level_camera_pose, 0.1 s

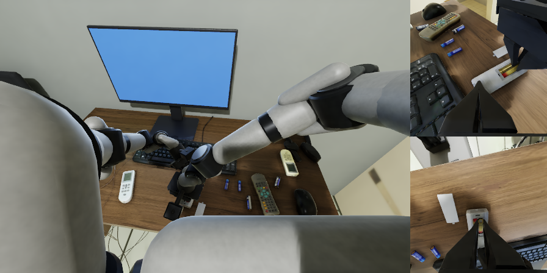R -73 565 254, -13 99 0, -94 -12 33, 9. L -45 565 340, 56 61 -56, -72 3 -69, 0. Base. Camera 597, 0 72 70, 100 1 0
R482641313487599500406488533009 L489641335556561444428503431000 B500500500

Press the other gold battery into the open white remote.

R482642314489599504406488531003 L488643333554562443427500431000
